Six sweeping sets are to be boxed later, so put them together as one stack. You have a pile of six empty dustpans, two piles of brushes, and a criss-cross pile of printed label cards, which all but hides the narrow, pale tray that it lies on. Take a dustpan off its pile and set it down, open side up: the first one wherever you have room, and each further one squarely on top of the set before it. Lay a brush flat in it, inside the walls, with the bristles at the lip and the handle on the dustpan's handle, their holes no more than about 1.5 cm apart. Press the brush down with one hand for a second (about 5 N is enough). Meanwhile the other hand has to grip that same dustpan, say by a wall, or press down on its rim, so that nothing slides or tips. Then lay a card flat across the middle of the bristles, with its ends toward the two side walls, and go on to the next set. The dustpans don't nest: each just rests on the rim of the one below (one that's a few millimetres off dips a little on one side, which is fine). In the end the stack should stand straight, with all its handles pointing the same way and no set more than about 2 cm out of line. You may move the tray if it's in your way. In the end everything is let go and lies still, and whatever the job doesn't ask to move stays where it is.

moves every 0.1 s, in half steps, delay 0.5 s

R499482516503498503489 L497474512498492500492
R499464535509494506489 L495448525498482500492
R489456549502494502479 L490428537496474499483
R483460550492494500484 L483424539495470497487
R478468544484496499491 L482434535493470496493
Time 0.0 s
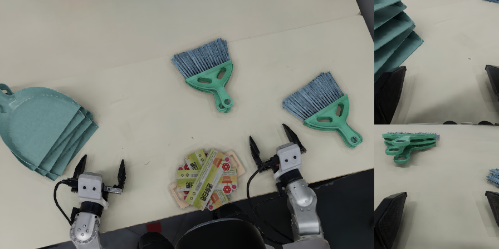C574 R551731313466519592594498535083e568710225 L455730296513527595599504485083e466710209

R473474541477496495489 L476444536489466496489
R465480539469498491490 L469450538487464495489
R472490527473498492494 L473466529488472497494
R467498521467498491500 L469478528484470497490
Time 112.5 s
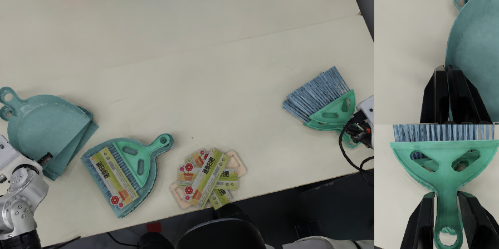C574 R596720315469580550585500552025e599673247 L412717295457574553577499564003e438686229

L538500506500546500498
L538504506498546502498
L540508506498544502498
L540506506498544502498
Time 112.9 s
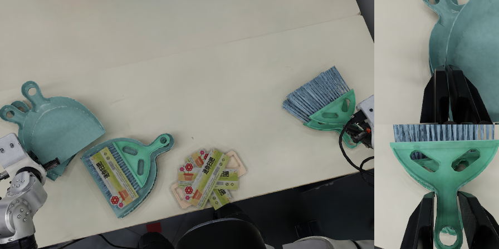C574 R596720315469580550585500552025e599673247 L418717296473574561591499541003e437683227

L540504506498546500498
L538502506498546500498
L536504506498544500498
L534506505498544500498
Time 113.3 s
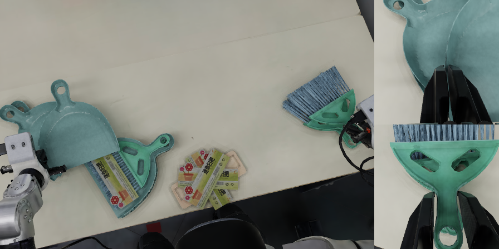C574 R596720315469580550585500553025e599673247 L424716297491574567599499515003e436680226

L532506505498542502498
R472496496502486502490 L532508503498544502498
R447492491502474502490 L532508503498544502498
R423490487503462505490 L530508502498542502498
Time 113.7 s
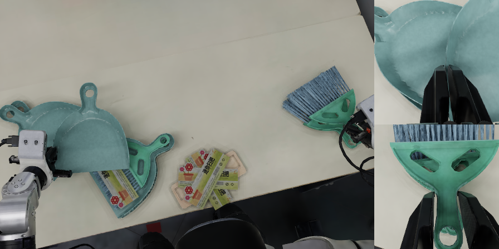C574 R596720315469580550585500553025e599673247 L431715299510574567599499487003e435677226

R413488485505458505490 L528508502498540500498
R437490490503468503490 L520510500496528499498
R435494488502468502490 L520508502496528499498
R429494487502466502490 L522506501498530502498
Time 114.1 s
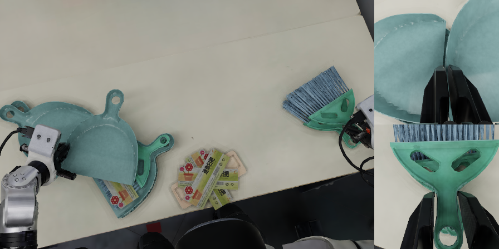C574 R592719314465580549582501557025e599673247 L438715301528573562592499460003e435675228

R437496487502470502490 L518506502498526500498
R435496486502468502490 L518508500498526500498
R427494486501466504490 L524506503498530500498
R435496486499470504490 L520506502498526500498
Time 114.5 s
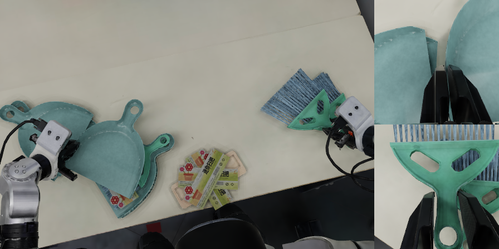C574 R581717313454578543569501573025e599672247 L443715301540574554581499442003e436676232

R434500482497470503490 L520506502498528500498
R428500482497466503490 L522506503498530500498
R434498484499470504490 L520504502498526500498
R433502479495470503490 L516506501498522502498
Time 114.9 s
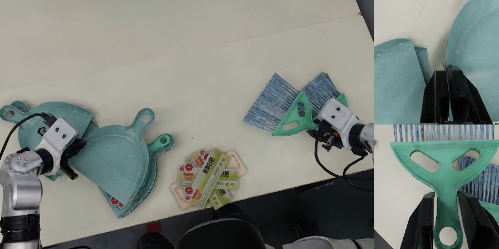C574 R569715312445576535553500585025e599671249 L447715302549574546569499428003e436676235

R427504476495466503490 L514504501498520500498
R434502482495470503490 L514504503498518500498
R438510476492470500490 L506516499498510500498
R433510477494468499490 L502528498
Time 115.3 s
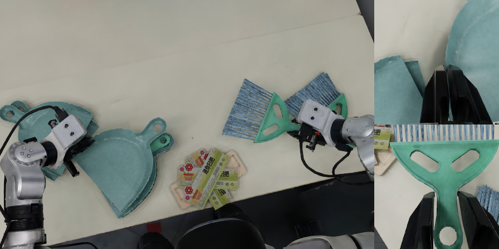C574 R557713310438575525536499593025e598671254 L451715303557574537555500416003e437677240

R437508480497470497490 L502528500
R437512478495470497490 L500524502
R430510481495468497490 L500518502
R434506482497470497490 L500516500
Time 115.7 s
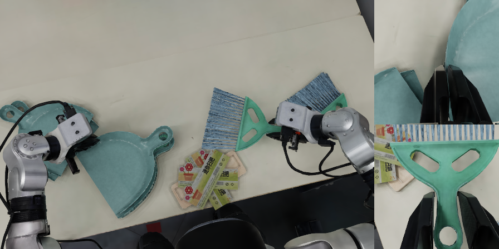C574 R545711308433573513519501598025e595672260 L453715304559575530546500411003e438678243

R436510482497470495490 L500512500
R432508483497468493490 L500510500
R430506485497470495490 L502510500
R434508486497470493490 L502508500
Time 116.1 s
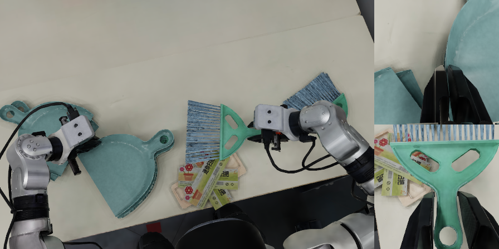C574 R532710306431572499499501600025e591676268 L453719303560575530545500411003e439680243

R430508485499470494490 L502506500e498490502
R429504487501470496490 L502506500e498490502
R429506489501470494490 L502504498
R425504488501468494490
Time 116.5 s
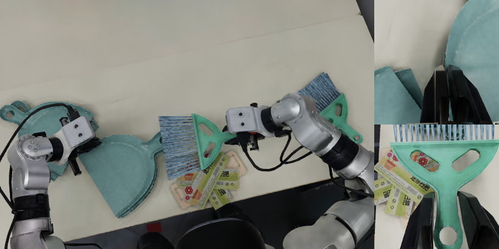C574 R520710304433573485480502598025e583679277 L453720303560575530545500411003e439680243

R425502488503468495490
R433504490503472495490
R442504492503476495490
R455502492503480495490
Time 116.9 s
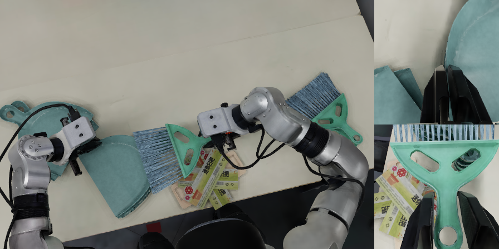C574 R508710301438574473464503593025e572680284 L453721303560575529545499410003e439679243

R463504492505488497490
R470506489505494497490
R470506487504496499490
R473504490
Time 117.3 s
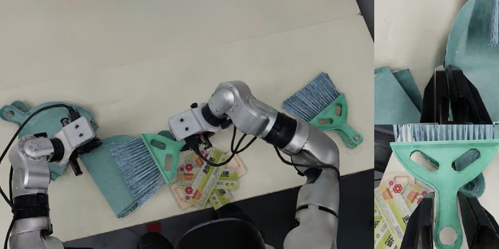C574 R495711299444574463449504586025e561679289 L453721303560574530545499411003e439679243

R475502491e483486504
R477500493506496499490e485484505
R476500489
R476500487
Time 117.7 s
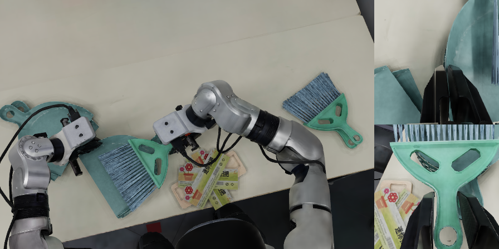C574 R491712298447575461446505584025e555679290 L453721303560574529545499411003e439679243

R478498487
R486496491
R489494494
R491492494
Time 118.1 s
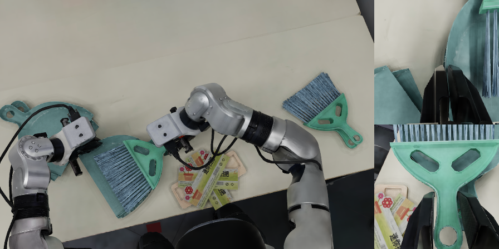C574 R488714297447576463446504584025e553678290 L453721303560574529545499411003e439679243

R491492494
R491492494
R493496494
R495498495
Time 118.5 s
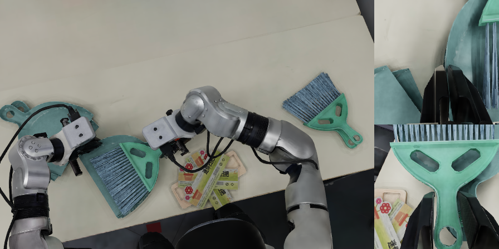C574 R486714297447576463446504584025e551678290 L453721303560574529545499411003e439679243

R497498497
hold
hold
hold
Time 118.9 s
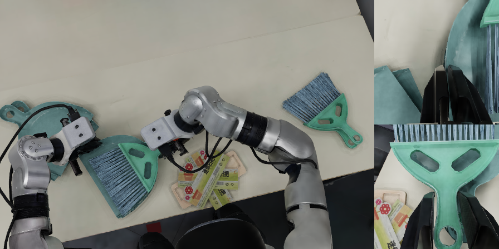C574 R486713296448577463445503583025e551678290 L453721303560574529545499411003e439679243

hold
R491508504
R482518508498502500490
R481524514
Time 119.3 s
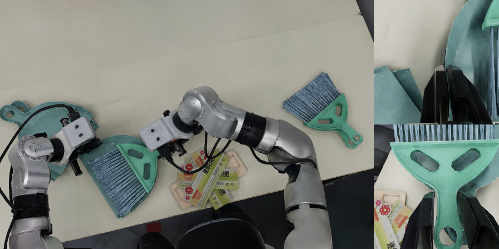C574 R485713296448577463444503583025e550678290 L453721303560574529545499411003e439679243

R488524520500502502490
R494522519
R497520514
R501518506
R503512505
R503508503500502498514
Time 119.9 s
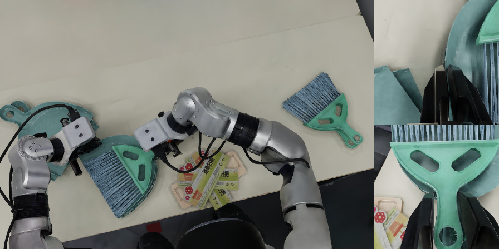C574 R482716296447575461444504583025e547679290 L453721303560574529545499411003e439679243

R503508503500502498509
R504508501500500498505
R504508501
R504506501
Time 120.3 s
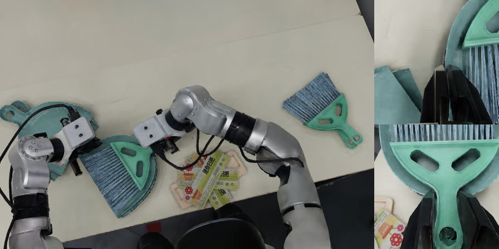C574 R481718298446575461444503583025e546680289 L453721303560574529545499411003e439679243

R502504500
R498488498
R497474497
R482478490
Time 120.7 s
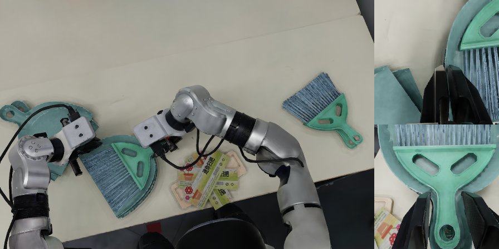C574 R481718298446575461444503583032e545680289 L453721303560574529545499411003e439679243

R470488485503500503500
R467500483
R474502488
R483506492
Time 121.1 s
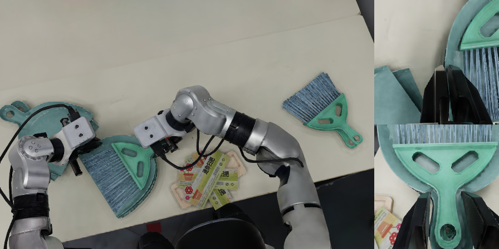C574 R481718298448576462444504583032e545680289 L453721303560574529545499411003e439679243

R494510501
R497508503
R500512502502500502476
R500514500502500502476
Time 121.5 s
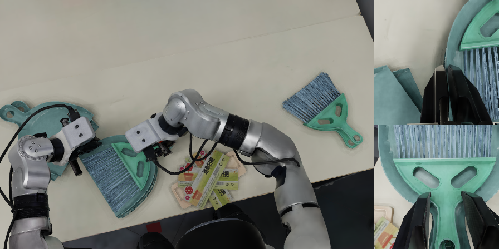C574 R477717295447576462444502583032e543679289 L453721303560574529545499411003e439679243

R500512500502500500487
R502512502
R503516503
R503516503
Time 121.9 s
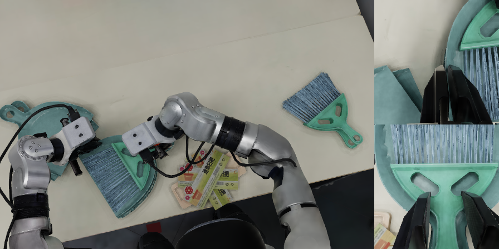C574 R476719295446575462444502583022e542680289 L453721303560574529545499411003e439679243

R505514503
R505514503
R507514504
R507514504
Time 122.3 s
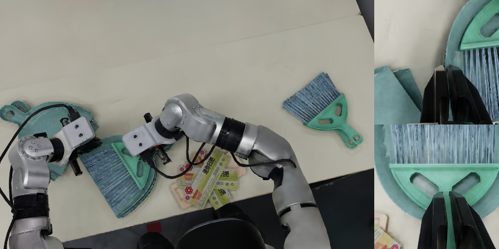C574 R475719295445575462443500582007e542681288 L453721303560574530545499411003e439679243

R507514504
R507514504
R507514504
R507514504
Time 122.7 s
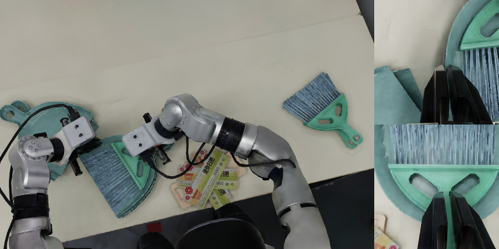C574 R475719295445575462443500582007e542681288 L453721303560574530545499411003e439679243

R507514504
R507514504
R507514504
R507514504
R507514504
R507514504
R507514504
R507514504
R508514502
R507514504
R507514504
R504494501
R500476500
R512458501498506500500
R522444503499506506500
R546458506498514510506 L500500500500500500514
R562480505496520507506 L500500500500500500512
R574496508496526507500 L500500500500500500508
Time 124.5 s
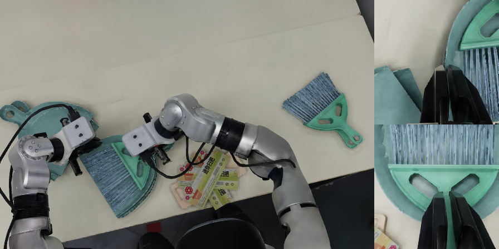C574 R475719295446576463444501583007e543680289 L453721303560574530545499411003e439679243

R572496507496526507506 L500498500
R572496509498526508505 L500496500
R571494511500526508500 L502494500
R543492507501518506500 L502494500
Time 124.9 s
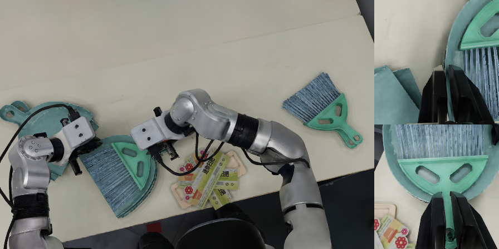C574 R484714298442575468452500588012e551679289 L453721303560575530545499411014e439679243

R543492509501518506506 L506480499
R555496512499520506506 L511462498500504500500
R576502516499526506500 L515450499
R547494512501518506500 L513464499500506500500
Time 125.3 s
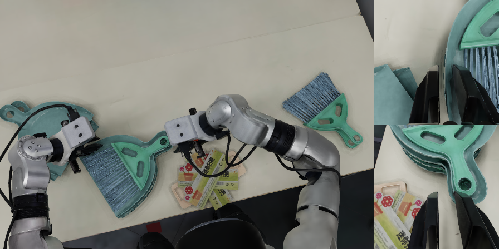C574 R498715300436573478468501595017e566682286 L452721303559575530546499411014e439678243

R547492512503518507506 L528480492497512503508
R556496516503520507506 L542490487496520509508e499480504
R577502521501528504500 L553492481495526513505e499478504
R548494514503518507500 L541500482496520509500
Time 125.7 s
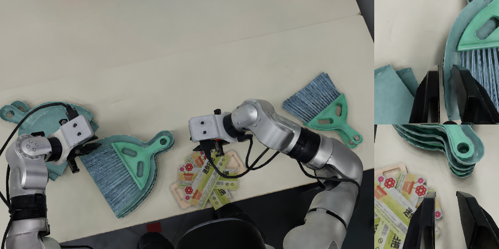C574 R509717302433572486481502598023e576683281 L453715303559575529545499411014e438676243

R548492514503518505506 L541506482494520507506
R558496517503522505506e529496459 L540502484496522509506
R577500521502528502500e535490452 L547500483497526512500
R551494519503520503500 L534502487498520510500
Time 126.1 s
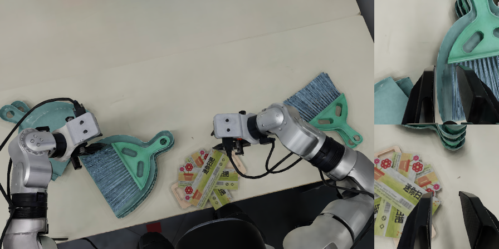C574 R520718304430572495495502600028e584682274 L458711302558578523536500407021e438674243

R556490524506520501505 L532504486498520508506
R565496520503522503505 L535504487498524510506
R583502522502528500500 L542504485497528512500
R555494520503520503500 L531504488498522508500
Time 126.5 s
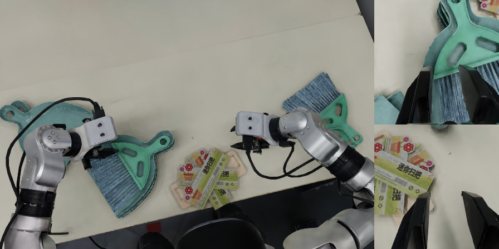C574 R531720306430571504508503600034e590680267 L465711299557581514525499403027e438672245

R557492522503522503505 L527506487498520508505e505486513
R567496521502524500505 L529504488500524508505e507484516
R586500520502530498500 L538506484500530510500
R559494519502522500500 L528508486499522506500
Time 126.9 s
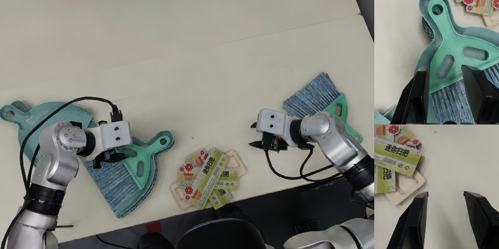C574 R543721308431571513520502598038e594678261 L471711297554584506512499401032e439671247

R559492519504522501500 L527506487501522506505
R570494519502524498500 L527504489502524509505
R588498517501528496500 L534504487502530511500
R562492515502520498500 L524504491500522508500
